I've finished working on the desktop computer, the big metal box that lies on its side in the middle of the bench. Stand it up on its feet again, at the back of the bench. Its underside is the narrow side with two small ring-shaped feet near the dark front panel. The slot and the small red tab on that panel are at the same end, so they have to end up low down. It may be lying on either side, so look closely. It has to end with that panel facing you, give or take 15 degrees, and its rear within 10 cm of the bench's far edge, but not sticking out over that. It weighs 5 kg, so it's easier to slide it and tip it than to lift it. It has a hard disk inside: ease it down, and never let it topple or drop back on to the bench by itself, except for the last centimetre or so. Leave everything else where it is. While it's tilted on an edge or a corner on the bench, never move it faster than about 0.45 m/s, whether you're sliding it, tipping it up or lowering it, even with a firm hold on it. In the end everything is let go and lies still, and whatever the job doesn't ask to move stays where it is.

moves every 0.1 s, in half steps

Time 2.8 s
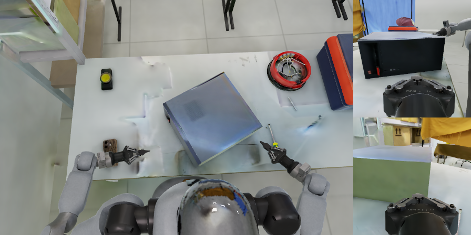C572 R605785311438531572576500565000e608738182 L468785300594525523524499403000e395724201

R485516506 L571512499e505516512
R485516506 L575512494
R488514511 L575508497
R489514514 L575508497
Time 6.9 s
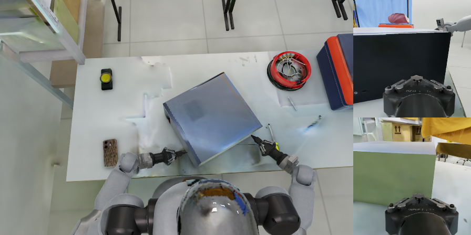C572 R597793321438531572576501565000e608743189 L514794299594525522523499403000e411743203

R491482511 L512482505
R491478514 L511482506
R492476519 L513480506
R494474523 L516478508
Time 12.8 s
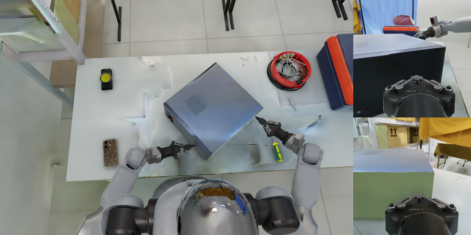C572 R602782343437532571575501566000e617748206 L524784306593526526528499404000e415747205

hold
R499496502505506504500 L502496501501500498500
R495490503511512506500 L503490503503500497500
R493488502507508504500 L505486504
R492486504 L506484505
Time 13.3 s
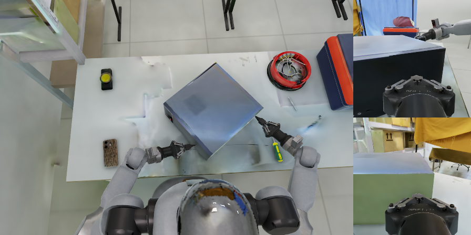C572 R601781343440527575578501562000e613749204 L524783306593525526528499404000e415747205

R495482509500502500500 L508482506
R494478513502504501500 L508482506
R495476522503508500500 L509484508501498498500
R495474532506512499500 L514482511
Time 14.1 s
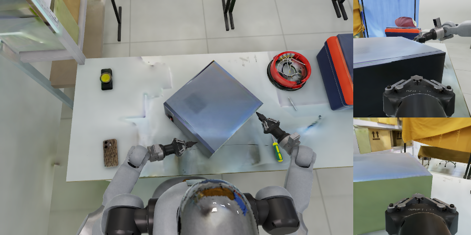C572 R604780350454530583587501548000e608751203 L527780309592526528529499404000e417748207

R500500500500500500500 L500500500500500500500
R500500500500500500500 L500500500
R495498506 L501500498
R490496500 L498504493
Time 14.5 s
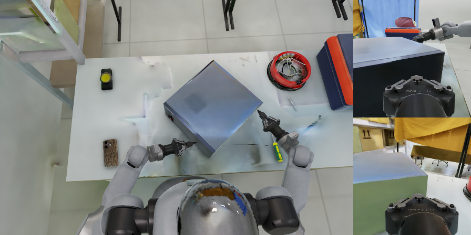C572 R605780351457530585589500545000e606752203 L526780309592526528529499404000e416748207

R498502496 L498504496
hold
hold
R501524493502498501500 L498524496
R502548488502496501500 L496548492
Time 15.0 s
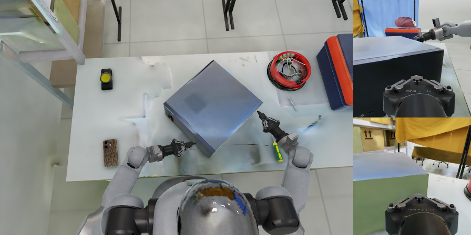C572 R605782350456529585589499546000e606752203 L525783308592526528529500404000e417748206

R499570489500496503500 L502568488498500499500
R494572492500496503500 L506570489
R488570495500496503500 L509570495498500499500
R488568498500496503500 L511566499
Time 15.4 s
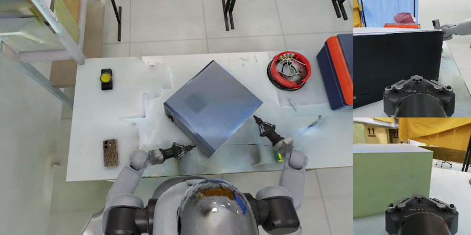C572 R604795348453527584587500549000e605754205 L526796307593525528529499404000e420750206

R489542504 L512542502
R492516506 L510516503
R491494511 L509494508
R490490510 L511488506
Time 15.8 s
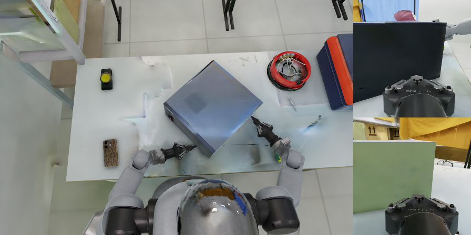C572 R602798349452527584587501549000e604755207 L527799308593525528529499404000e422751207

R488486508 L511484506e510504498
R488484508 L511482506e510506498
R490482512 L508482506501498498500
R490476515 L508482506
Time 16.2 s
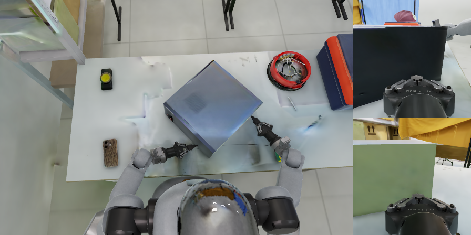C572 R602798349453529583587502549000e604755206 L528797308593525528530499404000e423752207

R489466522 L511474509
R490456531506496499500 L512464510
R488448542508496499500 L517456517
R488444552508496499500 L519454521505498497500
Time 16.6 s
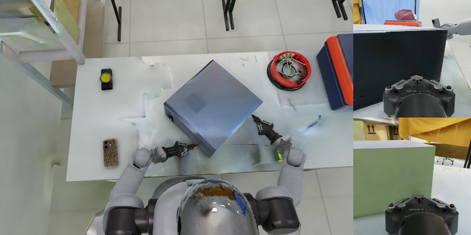C572 R602796351453530583587502549000e605754207 L529795309592527528530497405000e423752207

R500500500500500500500 L500500500500500500500
R500500500 L500500500
R497516485 L498508496
R500504497
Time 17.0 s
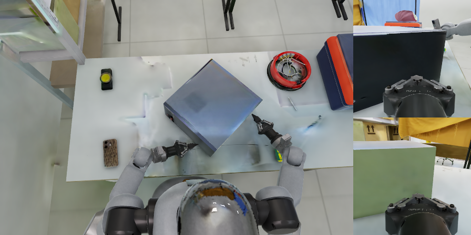C572 R602796351453530583587502549000e605755208 L529794309592527528530498405000e422752208

hold
hold
hold
R496502502502498501500 L504498501503500500500
R493498505506498502500 L506496502505500497500
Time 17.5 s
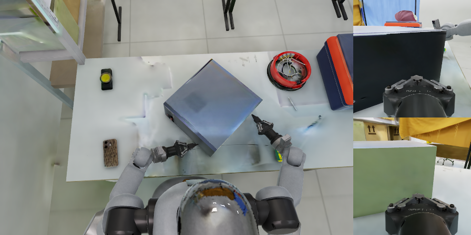C572 R602796351452529583587501550000e605755208 L529794310592526528530499405000e422752208

R491494508 L505490504
R489490507 L503490505
R489488507 L505486507
R491488508 L506484508
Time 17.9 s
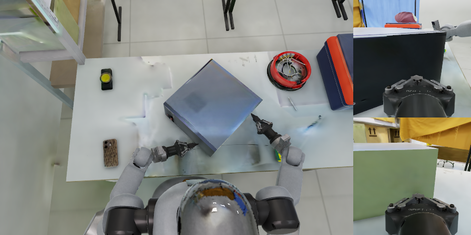C572 R601795352452528583587501550000e604755208 L529794310592526528530499405000e423752208

R491488508 L506480508
R491484508 L508476509
R491480511 L508472509
R490478512 L508470509
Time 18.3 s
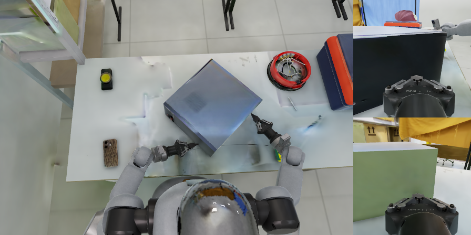C572 R601795352452529583587502549000e604755208 L529793310592527528530498405000e423752208

R491474514 L510468510
R492472516 L511468512504498495500
R491468521 L510466513504498495500
R491466524506498499500 L511464515507498495500
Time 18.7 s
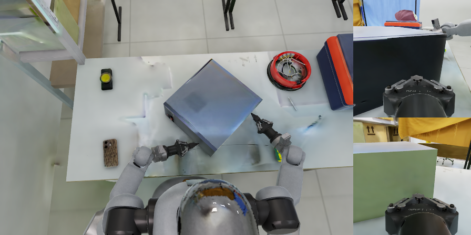C572 R601795353453530583587503549000e605755208 L530792310592528528530498405000e422752208

R490466525506498499500 L513462516507498495500
R488464527507496501500 L513464516504498495500
R487464528507496501500 L514464517504498495500
R487464528507498501500 L514464517507498495500
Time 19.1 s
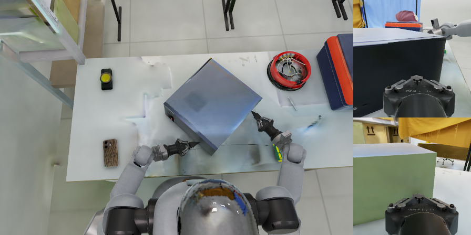C572 R602793355453530583587502549000e606755210 L530790311592528529530498405000e423752208

R487466528507498501500 L514464517507498495500
R486464530507496501500 L514464517504498495500
R485464531504496501500 L516464518504498495500
R486466530 L514466517505498494500
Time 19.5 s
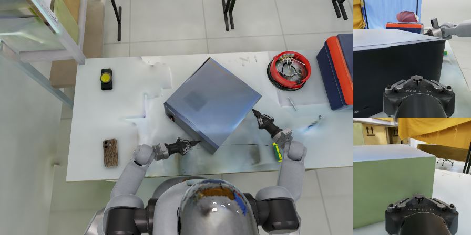C572 R602791357452530583587502549000e607756212 L531789312591528529531498405000e423753209

R500500500500500500500 L500500500500500500500
R500500500
hold
hold
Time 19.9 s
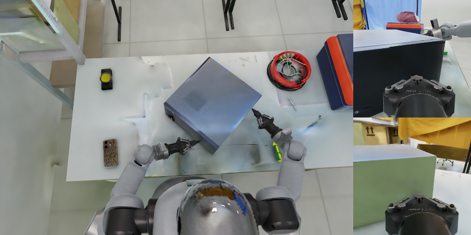C572 R602791357453530583587501549000e606756212 L531788312591528529531498405000e423753209

hold
R495494503503498503500 L503492503504500495500
R491490505506498502500 L505488507506500492500
R489490507 L505486509504498495500
R485486509 L505482512
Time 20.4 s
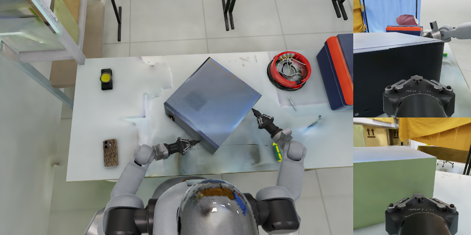C572 R601790358452528583587501550000e606756212 L532788312592525529531499405000e423753209

R485480511 L507474514
R486474514 L509468515
R485468521 L510464516505498497500
R484464529504496501500 L512460520507498495500
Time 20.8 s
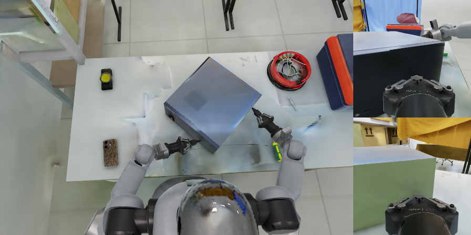C572 R601790359453530583587502549000e606756213 L532786313592527530531498405000e424753210

R484462539507494501500 L515460526505496494500
R482460544507494501500 L518462528504496495500
R480466553506496502500 L520464529504496495500
R479472557504496501500 L522466533505496497500
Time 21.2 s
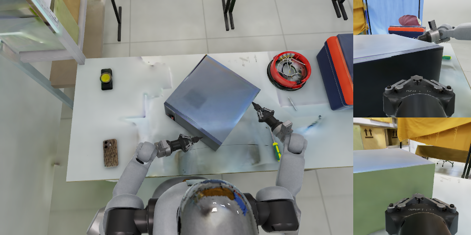C572 R601786367452529583587502549000e608757219 L534783317591526531533498406000e425754211

R476476558504496501500 L522472533505496497500
R474478557504494501500 L520476532504496495500
R500500500500500500500 L500500500500500500500
R500500500 L500500500
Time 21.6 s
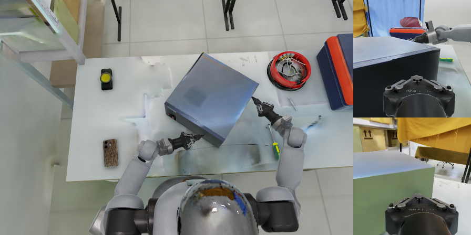C572 R601784372452529583587501550000e609757225 L536782318591525532533498406000e427755213

R499512476 L494504492
R498506483 L494502495
R502500494 L495500496
L496496502
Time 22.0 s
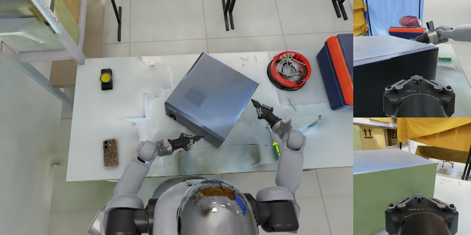C572 R600786369452529583587501550000e608757222 L536782317591526531533498406000e426755212

L499498502
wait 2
R496496502502496501500 L501494508503496497500
R489492504504494501500 L504490514505494497500
R489490507 L505486512
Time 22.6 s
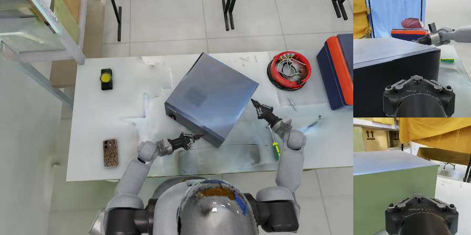C572 R599785369450527582586501551000e608757223 L536781319591524534535500406000e427755212

R485488506 L502484510
R488484508 L502482510
R491482511 L504480508
R492478516 L506480508
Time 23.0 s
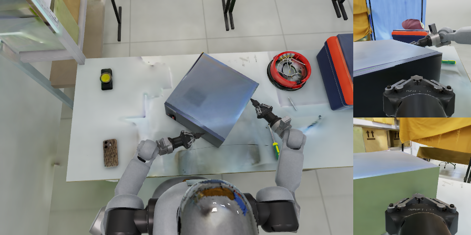C572 R599784370450528582586501551000e608757223 L536778320591524534535500406000e427756213

R490474525 L507480511
R488470537 L510480516501498498500
R483468546506496499500 L513476521501496498500
R480468553504496501500 L515478526
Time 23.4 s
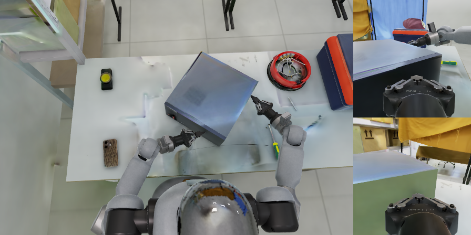C572 R599782374451529582586501551000e609757226 L537777322590526534536499407000e428756214

R500500500500500500500 L500500500500500500500
R500500500 L500500500
R494502495
R495496496
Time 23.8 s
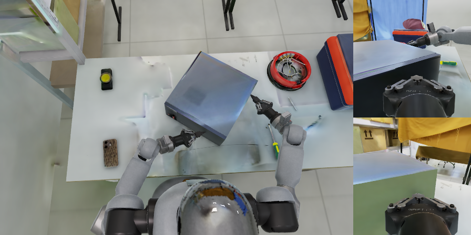C572 R599782374451529582586501551000e609758227 L537777322590525534536499407000e428756214

hold
hold
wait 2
R509518505 L501526493
R518536507502498501500 L503550484
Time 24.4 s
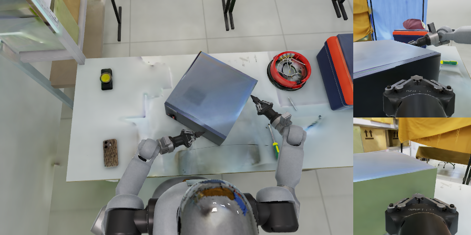C572 R600784374451528582586501551000e609758227 L537779321590525535536500407000e429756213

R520550514 L507572482
R518554520502500501500 L510574488
R509554523 L512574495
R504554524500498500500 L513572497498502499500
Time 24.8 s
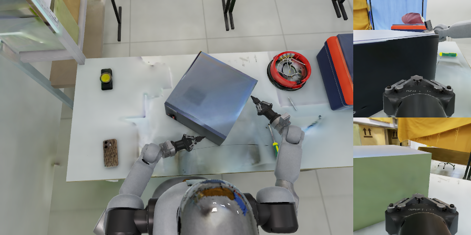C572 R603794378450527582586500552000e609758232 L539793319591525535536499407000e431757212

R493530518 L511540506
R488508511 L505512509
R486492507 L505486512
R484488507 L504482511
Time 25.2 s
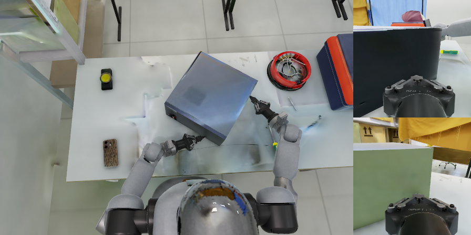C572 R601796379450527582585501552000e608758235 L540796321591525534535499406000e432758214

R487484510 L505476512
R484476513 L507468514
R483472520 L507464516
R483466527 L509460520505498497500
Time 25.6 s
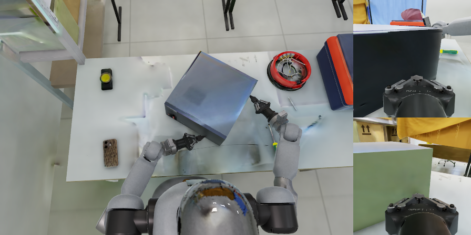C572 R601795380451529582586501551000e608758235 L540795321590527533535497406000e433758215

R478464539 L512458526505496497500
R475464547506496502500 L514460530505496497500
R471464554506496502500 L518464535505496497500
R469468557504496501500 L518466538504496495500
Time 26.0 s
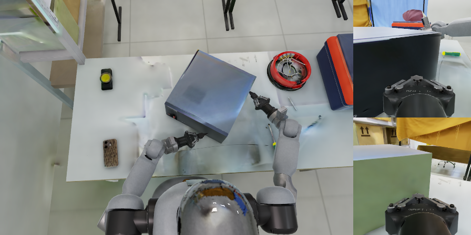C572 R600793385451529582586501551000e608758239 L542793324590527534536498407000e434759217

R500500500500500500500 L500500500500500500500
R500500500 L500500500
R502516481 L494506492
L494502495
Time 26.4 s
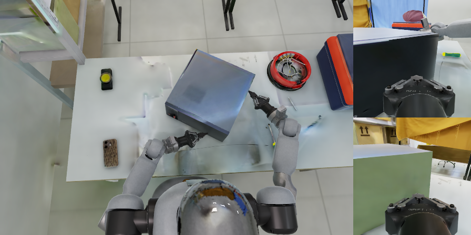C572 R600793385451529582586501551000e608758240 L542792323590527534536498407000e434759217

L495502496e497498495
L499498502
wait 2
L499496502
R495496503500498500500 L499492507504498495500
R489492504503496500500 L500488513506496492500
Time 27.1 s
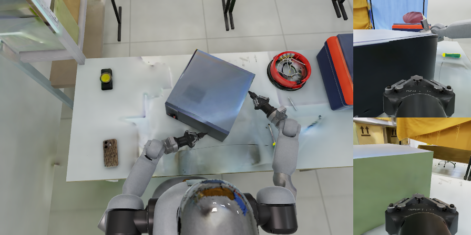C572 R599793385450528582586501552000e608758240 L542791324590525535537499407000e434759216

R485488506 L500488513503496497500
R485488506 L501486511
R488486508 L501480511
R488482511 L502480510
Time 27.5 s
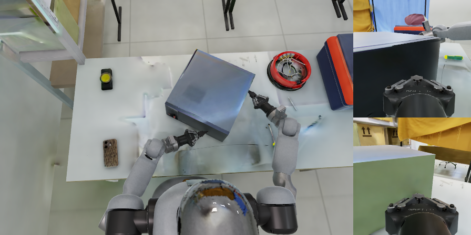C572 R598792386450529582585501552000e608758240 L542789326590525536538499407000e435759216

R485478519 L504480511
R484472526 L506476515
R479468538 L508472522503496497500
R500500500500500500500 L500500500500500500500
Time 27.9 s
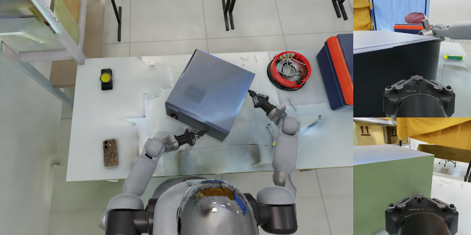C572 R599791387450530582586501552000e608758241 L542789326590526536538498407000e435760217

R500500500 L500500500
R499508486
R500506490
R502504494
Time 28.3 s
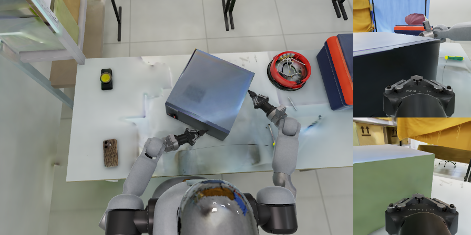C572 R599791386450529582586501552000e608759240 L542788326590526536538499407000e435760217

hold
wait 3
R493496502 L500496503
R489492504503498500500 L501490508503498497500
R486490504 L500484513
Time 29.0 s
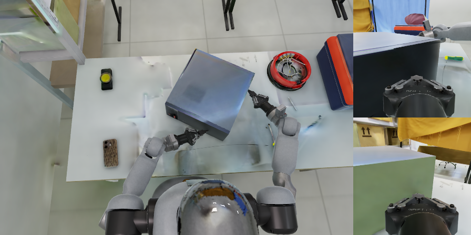C572 R598790386450528582585500552000e608759240 L542788327590525536537499407000e435760218

R483490504 L500480516
R486486507 L502474517
R487482510 L500468518
R483476517 L502462523e493500515
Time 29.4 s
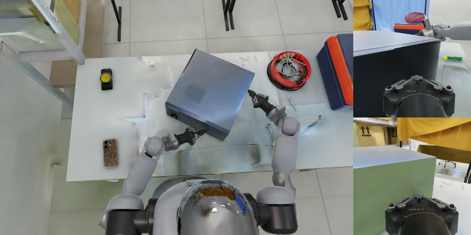C572 R598790386450530582586501552000e607759240 L542788327590527535537497407000e435760219

R480472525 L504458527505496497500e494500516
R476468535 L507456532505494497500
R500500500500500500500 L500500500500500500500
R500500500 L500500500
